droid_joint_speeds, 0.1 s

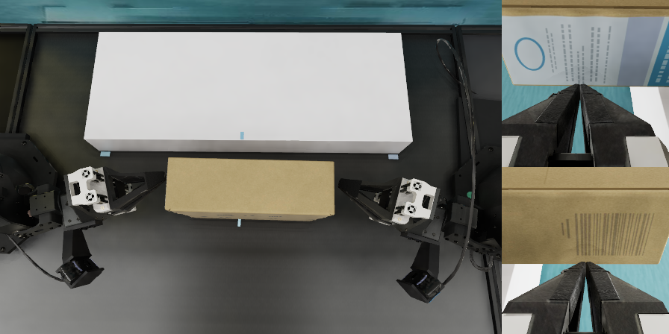R joints 33 5 74 44 -82 -104, -6 -134 142, 29 96 2, -10 1 100, 0. L joints -24 10 75 -39 -89 99, 0 137 146, 26 -97 3, 9 0 -100, 0. Camera -128 -9 671, 27 2 -96, 2 -100 -2

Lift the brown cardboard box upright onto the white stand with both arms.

[-0.06, 0.03, -0.15, -0.06, 0.10, -0.08, 0.99, 0.03, 0.00, -0.13, 0.12, 0.10, 0.03, 1.00]
